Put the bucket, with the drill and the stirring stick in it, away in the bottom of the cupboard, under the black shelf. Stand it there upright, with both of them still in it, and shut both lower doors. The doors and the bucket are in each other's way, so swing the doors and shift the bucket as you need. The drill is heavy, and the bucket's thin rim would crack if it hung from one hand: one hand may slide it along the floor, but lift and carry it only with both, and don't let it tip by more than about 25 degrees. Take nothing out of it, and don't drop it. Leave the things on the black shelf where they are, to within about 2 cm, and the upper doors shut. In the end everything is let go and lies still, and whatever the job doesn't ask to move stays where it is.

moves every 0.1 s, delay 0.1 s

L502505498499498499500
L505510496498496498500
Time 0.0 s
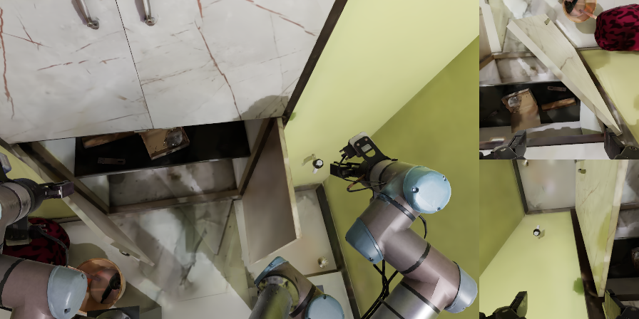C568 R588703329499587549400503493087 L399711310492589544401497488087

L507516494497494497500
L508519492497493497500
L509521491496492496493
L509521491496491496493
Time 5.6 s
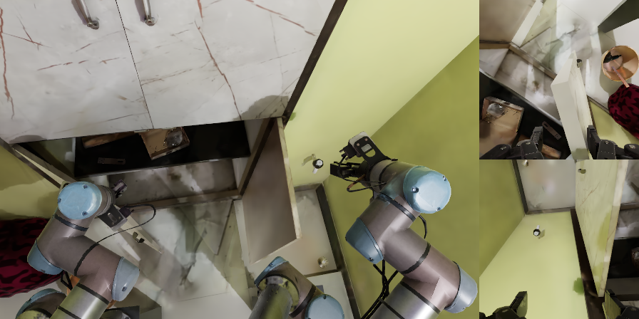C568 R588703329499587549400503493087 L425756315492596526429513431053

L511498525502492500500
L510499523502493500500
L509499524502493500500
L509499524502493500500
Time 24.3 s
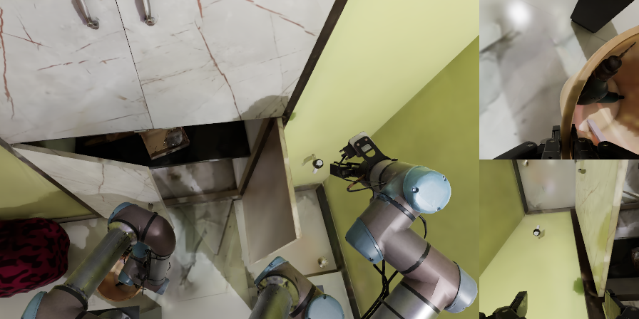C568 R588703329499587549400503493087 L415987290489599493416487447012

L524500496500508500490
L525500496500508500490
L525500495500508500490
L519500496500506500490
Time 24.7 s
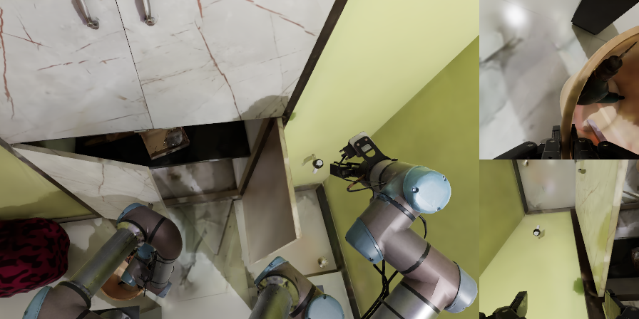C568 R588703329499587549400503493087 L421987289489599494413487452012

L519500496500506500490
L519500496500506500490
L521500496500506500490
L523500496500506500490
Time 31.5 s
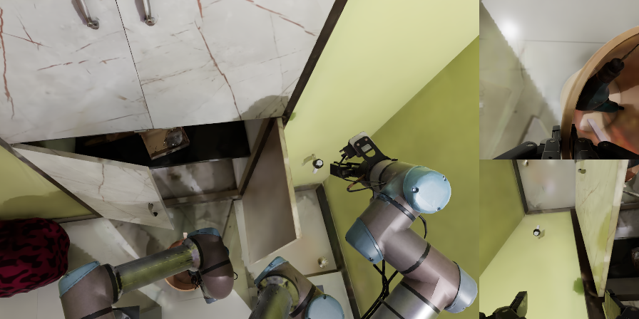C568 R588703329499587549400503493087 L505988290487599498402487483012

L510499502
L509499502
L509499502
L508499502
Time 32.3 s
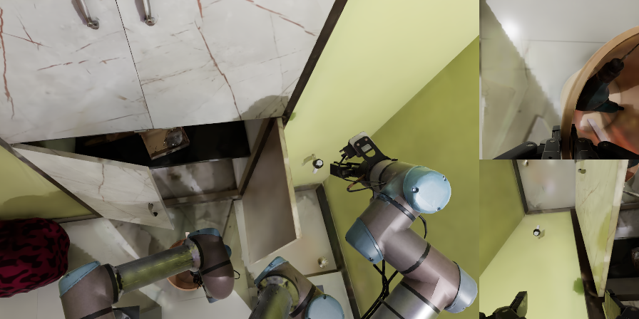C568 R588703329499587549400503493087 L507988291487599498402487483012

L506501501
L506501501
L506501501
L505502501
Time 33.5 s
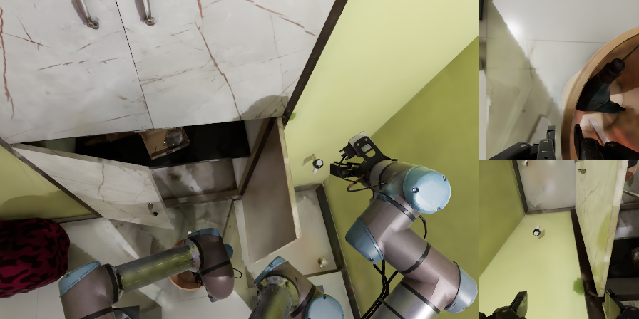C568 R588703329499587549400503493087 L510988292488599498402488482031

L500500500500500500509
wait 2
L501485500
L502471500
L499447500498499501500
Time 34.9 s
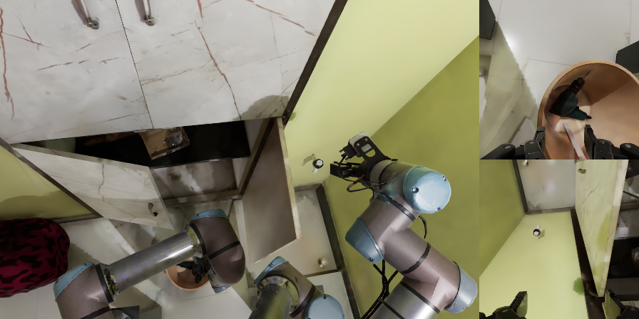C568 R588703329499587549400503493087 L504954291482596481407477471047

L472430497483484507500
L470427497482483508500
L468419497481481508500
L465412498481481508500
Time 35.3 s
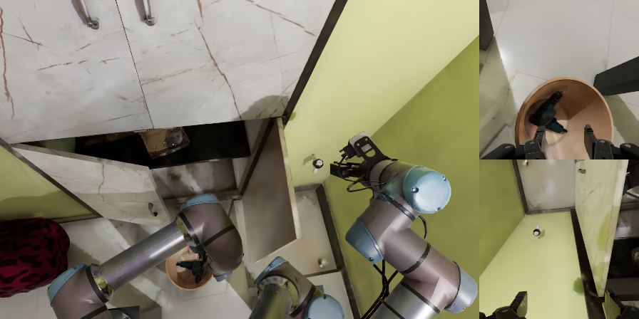C568 R588703329499587549400503493087 L498937290480591464413467463047

L473430499486485506500
L472428500487486506500
L472426501490487505504
L470418502491487504500
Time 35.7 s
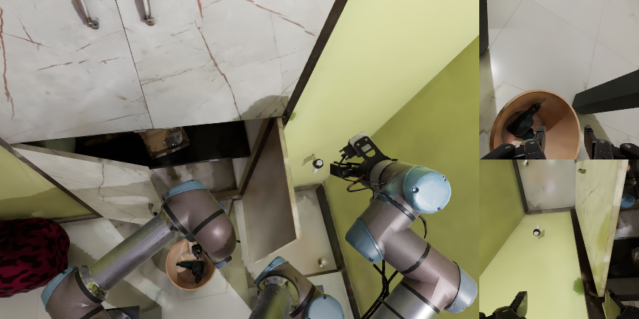C568 R588703329499587549400503493087 L491919290481584450421457457047

L468411504494487503505
L475430503497490502505
L474429504499491501500
L474427506503493500500
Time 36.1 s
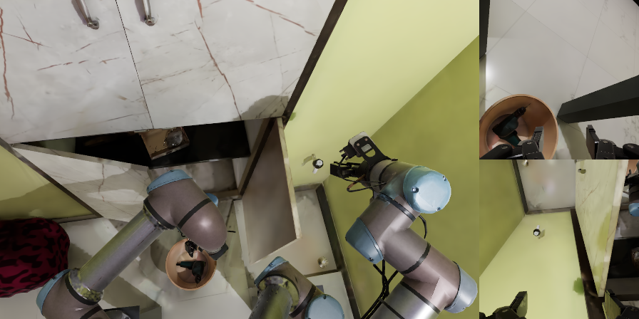C568 R588703329499587549400503493087 L484900291484581443426452452052

L472419508506493499500
L470413511511495498500
L476432509510496498500
L476430510513498497500
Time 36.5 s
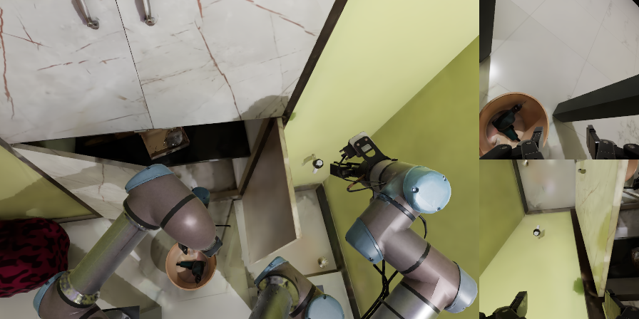C568 R588703329499587549400503493087 L478881293488583446429454446052

L476428512517499495500
L474420515521500494500
L473413517526501493500
L478432513521501494500
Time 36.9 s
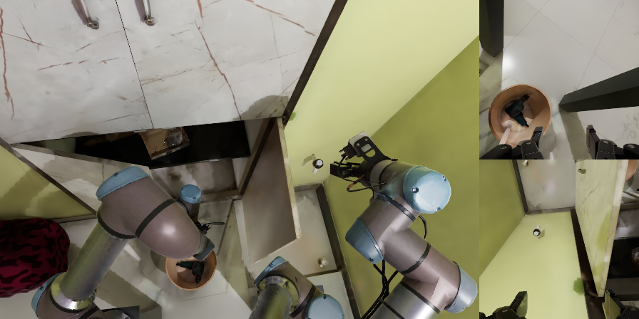C568 R588703329499587549400503493087 L473864296491590457428465441052

L478430514523502494500
L477428515524502493500
L475420517527503493500
L474413518530503492500
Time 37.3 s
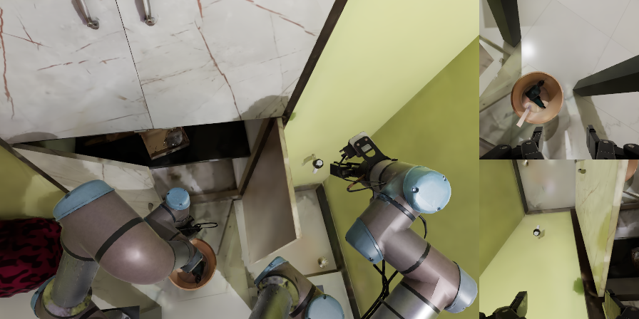C568 R588703329499587549400503493087 L467846300496597476425481436052

L479432514524502494500
L479431514525502493500
L478429515526502493500
L476421516528503492500
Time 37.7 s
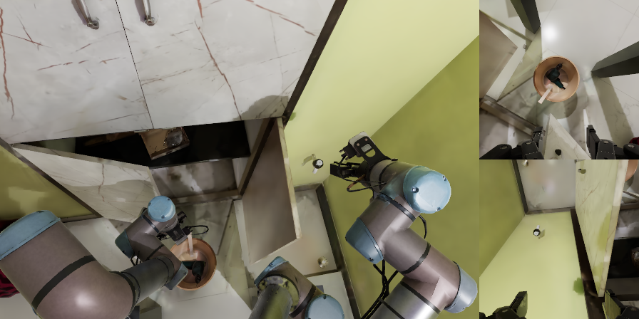C568 R588703329499587549400503493087 L463829303500600495423497436052

L474413518530503492500
L479432514524503494500
L478430514525503494500
L477428514525503493500
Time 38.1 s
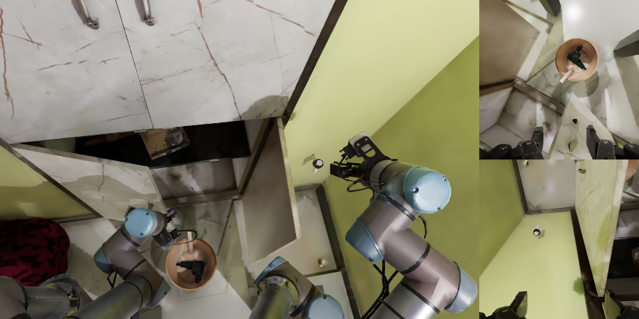C568 R588703329499587549400503493087 L457808308508598520422519440052

L475420516528503493500
L474413517529503492500
L478432513523502494500
L478429514523502494500
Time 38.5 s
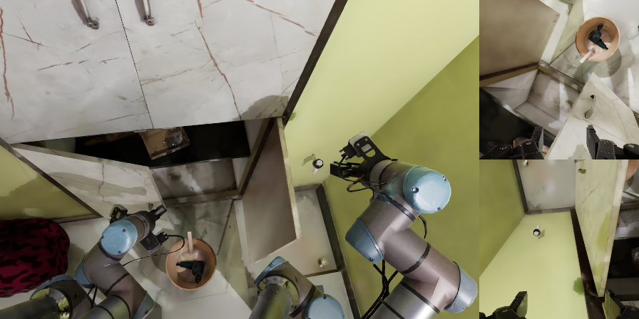C568 R588703329499587549400503493087 L452790312514590541422536448052

L476427516521500494500
L474420519521499494500
L471415524516496495505
L477432520511496496505
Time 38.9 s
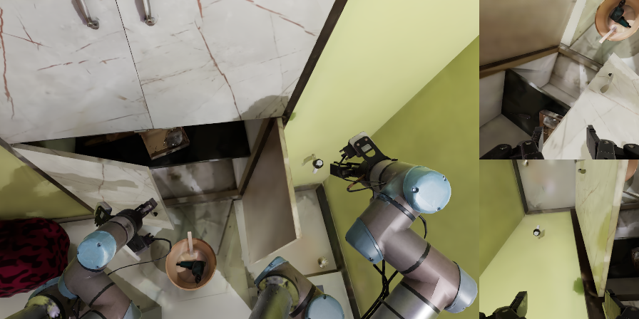C568 R588703329499587549400503493087 L447773315519580556424548456052

L476431523507493497505
L477439526497489499506
L476441530490485501500
L478451531482482502500
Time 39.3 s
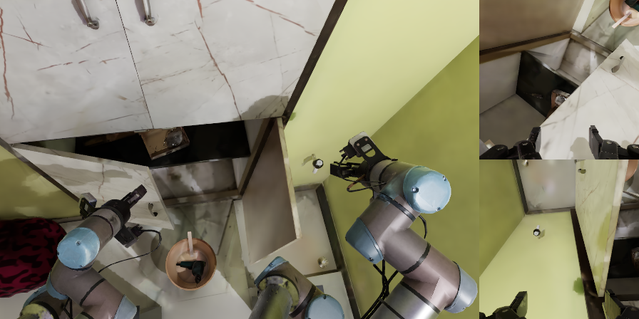C568 R588703329499587549400503493087 L441756321518576562428553456057

L480461530477481503500
L485473525477482503500
L488482520479485502500
L491489515482487502500
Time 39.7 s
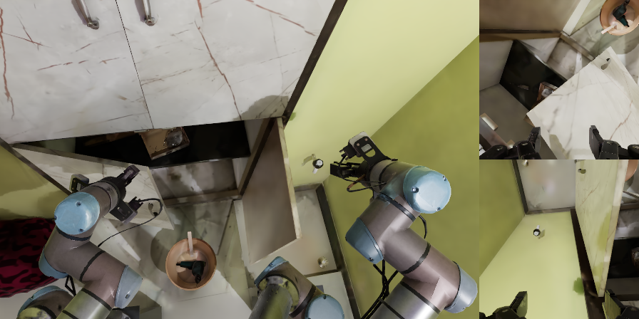C568 R588703329499587549400503493087 L437746328508586550434542438058

L493493512485489502500
L495495509489492501500
L496497508490493501500
L497498508490494501500
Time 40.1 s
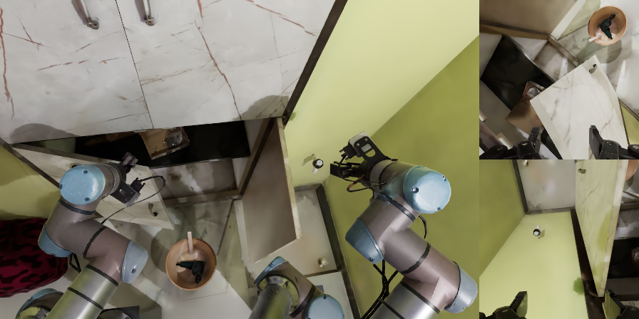C568 R588703329499587549400503493087 L435744331502592539440533427058

L497499507490494501500
L497499507490494501500
L497499506491494501500
L497499506492494501500
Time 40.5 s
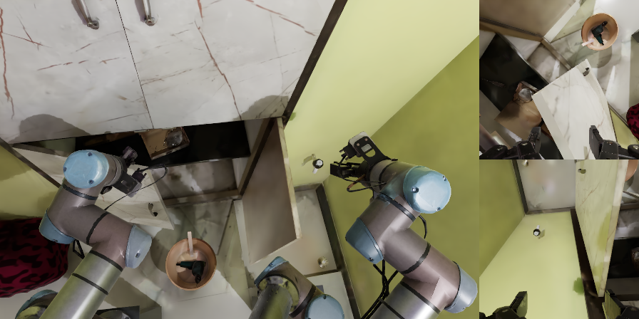C568 R588703329499587549400503493087 L435743333500595532443526422058

L498499505493495501500
L498499505494496501500
L498500504494496501500
L498500504494496501500
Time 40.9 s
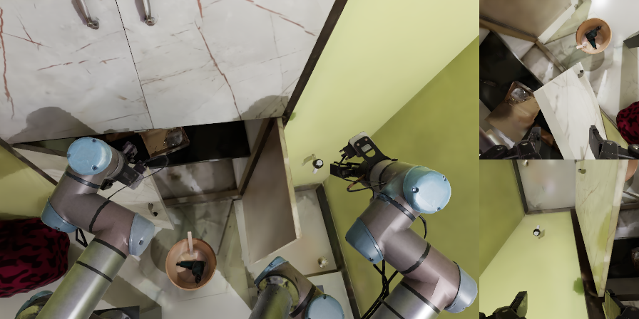C568 R588703329499587549400503493087 L434743334498597526446520418058

L498500504494496501500
L498500504494496501500
L498500504494497501500
L498500504495497500500
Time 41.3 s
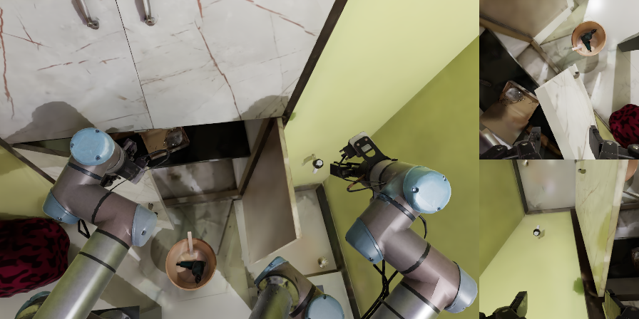C568 R588703329499587549400503493087 L434743335496598521449516416058

L498500504495497500500
L498500504495497500500
L498500504495496501500
L498500504495496501500
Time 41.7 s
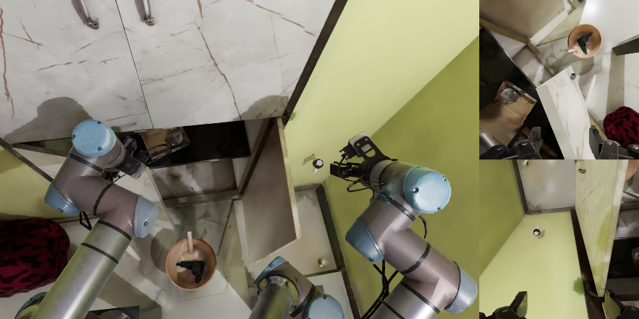C568 R588703329499587549400503493087 L434743336496599516450512414058

L498500503496497501500
L499500502497498500500
hold
hold
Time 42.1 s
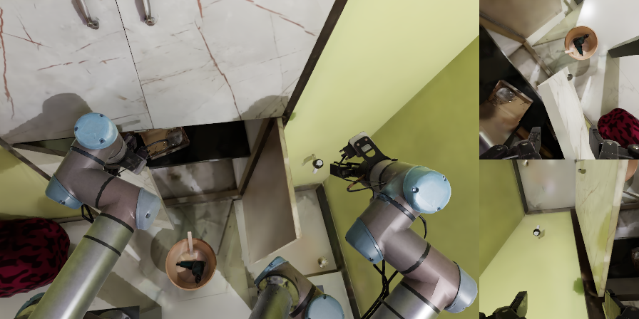C568 R588703329499587549400503493087 L433743337495599513452509412058

hold
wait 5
L500506500
L500512501
L500518502
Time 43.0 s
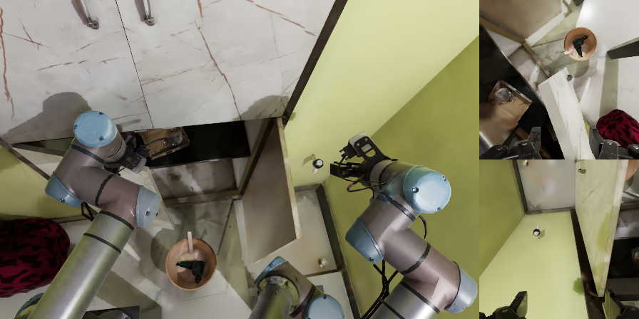C568 R588703329499587549400503493087 L433743337495599512453508412058

L500522502
L500524502
L500525502
L500526502
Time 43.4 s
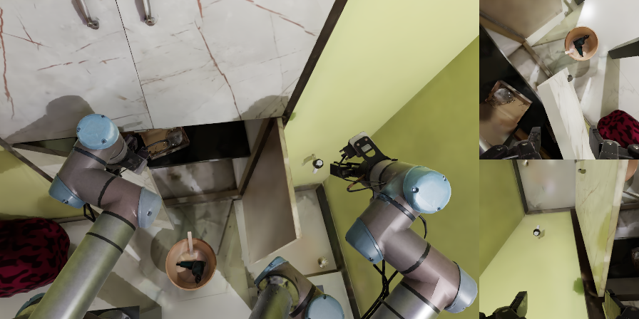C568 R588703329499587549400503493087 L433748338495599512453509412058

L500526502
L500521502
L499516498500499501500
L499511495500498501500
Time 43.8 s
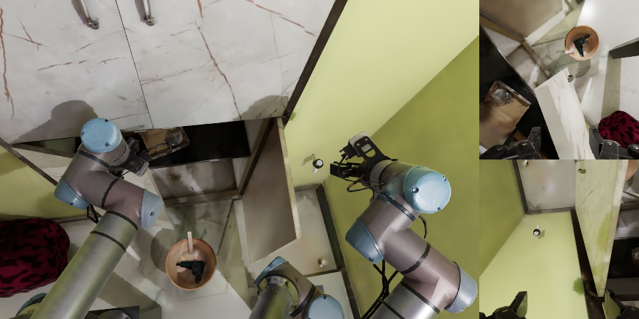C568 R588703329499587549400503493087 L433753338495599512453509412058

L498507492
L499504491500500500500
L499502490
L499501489500502500500
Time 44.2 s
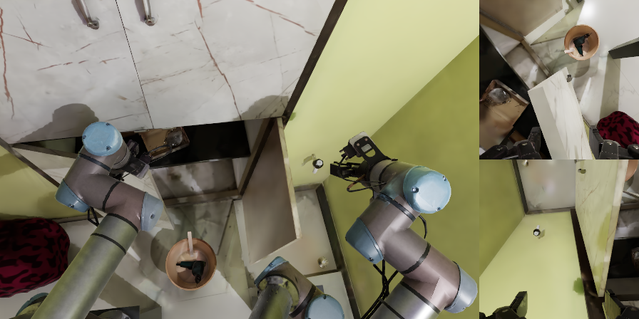C568 R588703329499587549400503493087 L433755337494599512454508411058

L499501488
L498501488500503500500
R495503500500501500500 L497501485499504501500
R490506499501502500500 L496501482499505501500
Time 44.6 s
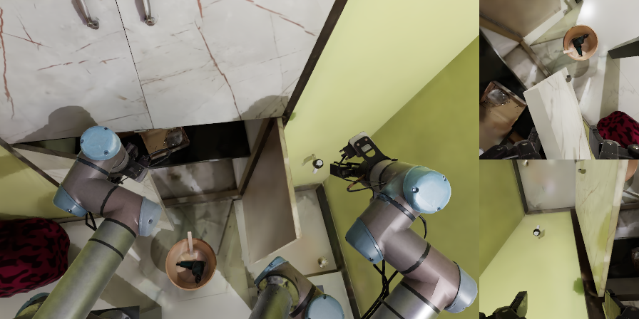C568 R588703329499587549400503493087 L432755335495599512453508412058

R485509499501503500500 L496501479499506501500
R482511499501504500500 L495501478499506501500
R480513499501505500500 L494501477499506501500
R479513499501505500500 L493501477499506501500
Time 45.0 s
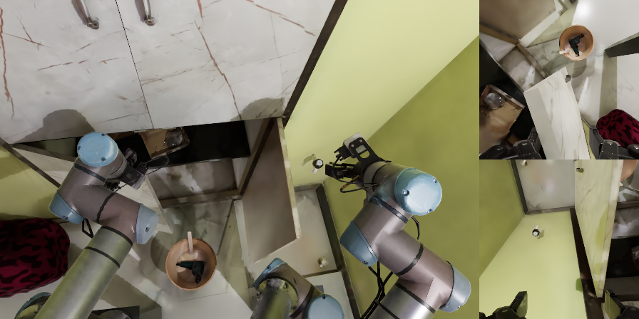C568 R585705329501587550400503496087 L431755330495599512450508414058

R479514498501505501500 L493501477500506501500
R479514498501505501500 L492501477500506500500
R479514498501505501500 L492501477500506500500
R479514498501505500500 L492501477500506501500
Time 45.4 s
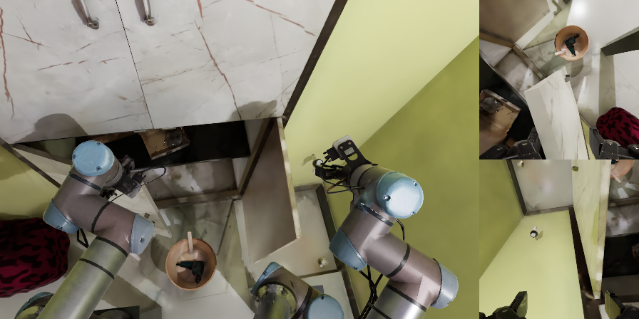C568 R581708328502586550400503499087 L430755326495599512446507416058

R479514499501505500500 L492501477499506501500
R479514499501504500500 L491501477499506501500
R480514499502504500500 L491501477499507501500
R480514499502504500500 L490501478499507501500
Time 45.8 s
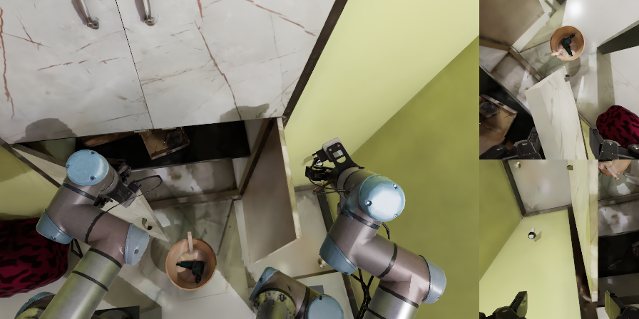C568 R575712328504586551400502504087 L428755320495599512442507419058

R480515499502505500500 L490501478499507501500
R480515499501505500500 L489501478500506501500
R480515499501505501500 L489501478500506500500
R480515499501505501500 L489502478500506500500
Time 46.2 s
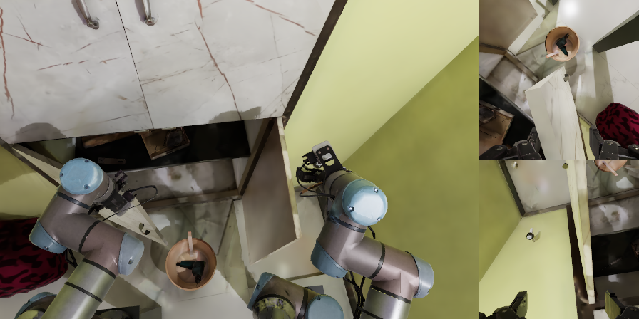C568 R571715328506585552400502508087 L426755315495599512437506422058

R480515499501505501500 L489502478499506500500
R480515499501505500500 L488502479499506501500
R480516499501505500500 L488501479499506501500
R481516499501505500500 L487502479499506501500
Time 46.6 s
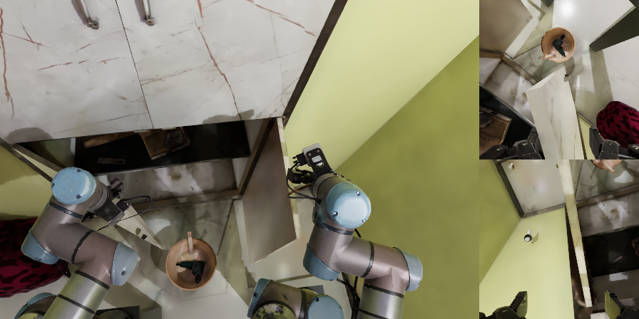C568 R566719327508585552401502512087 L423755310496599512434506426058

R481516499501505500500 L486502479499506501500
R481517499501505501500 L486502479500506501500
R481517499501504501500 L486502479500506501500
R481517499501504501500 L485502479500506501500
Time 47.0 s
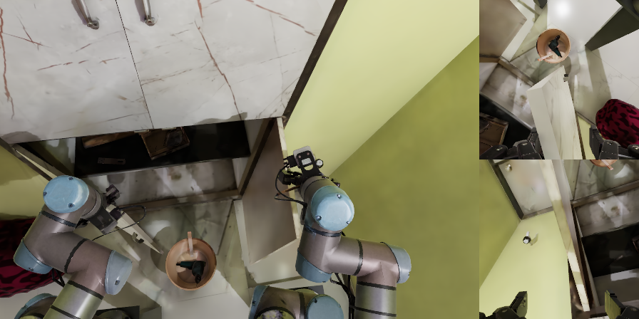C568 R561722327510584553401501516087 L420755305496599512430506429058

R481516499501504500500 L486502480499506501500
R481516499501505500500 L485502481499506501500
R481516499501505500500 L485502481499506501500
R482517499501505500500 L484502481499506501500
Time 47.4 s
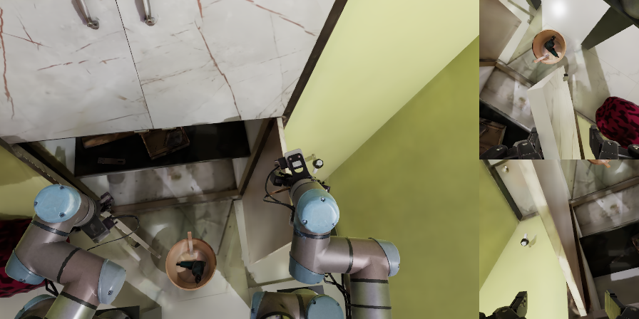C568 R557726327511584553402501519087 L417755301496599513426506432058

R482517499501505500500 L483501481500506501500
R482517500501505500500 L483501481500506501500
R481518500501505500500 L483501481500506501500
R481518500501505501500 L483501481500506501500
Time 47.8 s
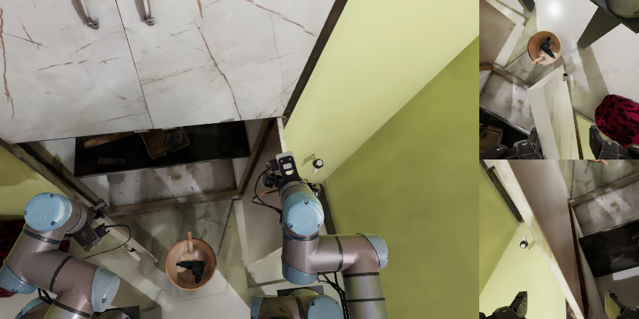C568 R553730327513584553403501523087 L414755297496599513423505436058

R482517499501504501500 L484502482499505501500
R483517499501504501500 L484502483499506501500
R483517499501504500500 L483502483499506501500
R483518499502505500500 L482502484499506501500
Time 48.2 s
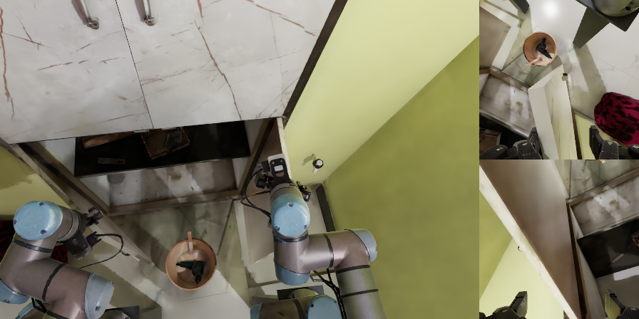C568 R548734327515583553404500527087 L410755293496599513420505440058

R483518499502505500500 L482502483500506501500
R482518500502505500500 L481502483500506501500
R482518500501505500500 L481502483500506501500
R482519500501505500500 L481501484500506501500
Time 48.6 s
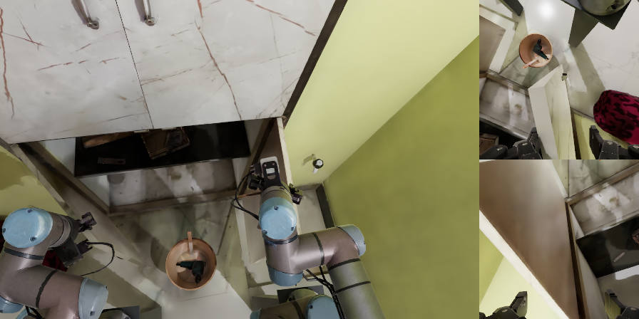C568 R544738327517582554405499531087 L406755289496599513417504444058

R483518499501505500500 L482501485499506501500
R484518499501505501500 L482501485499506501500
R484518499501505501500 L481501486499506501500
R484518499501505501500 L481502486500506501500
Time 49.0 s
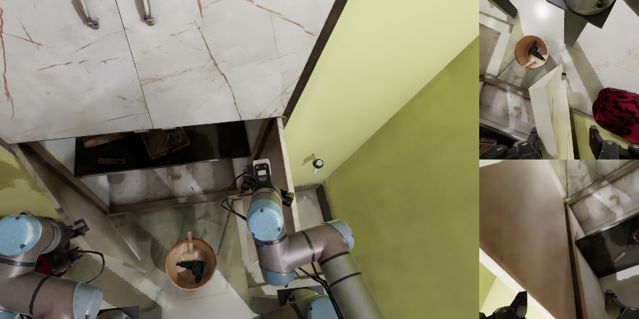C568 R540742327519582554406499534087 L402755286496599513415504447058

R484519500501505500500 L480502486500506501500
R484519500501504500500 L480502486500506501500
R483520500501504500500 L479502486500506501500
R483520500501504500500 L479502486500506501500
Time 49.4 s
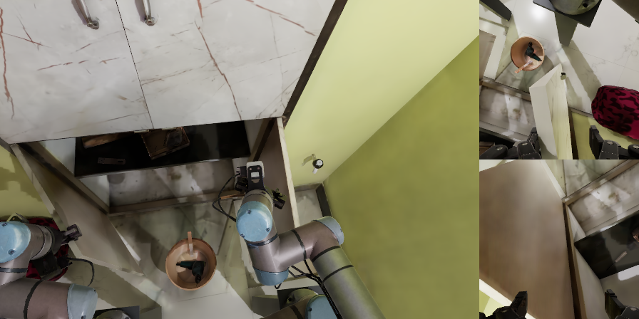C568 R536746326521582554408498539087 L397755282497599513412503452058

R484519499501505500500 L480502487500505501500
R485519499501505500500 L480501487500505501500
R485519499501505500500 L480501488500505501500
R485519500501505501500 L480501488499506501500
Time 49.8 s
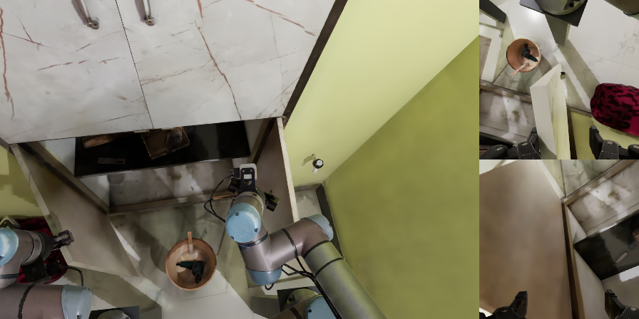C568 R532751326523581554409498542087 L392755279497599513410503456058

R485520500501505501500 L479501489499506501500
R484520500501505501500 L479501489500506500500
R484520500501505500500 L479501489500506500500
R484520500501505500500 L479501490500506500500
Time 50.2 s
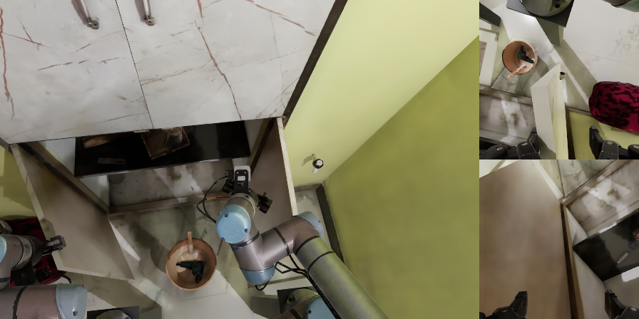C568 R529755326524581553411497545087 L388755277497599513408502460058

R485519500501504500500 L479501490500506501500
R485519500502504500500 L479501491500506501500
R486519500502504500500 L478500492500506501500
R486519500502505500500 L478500492500506501500
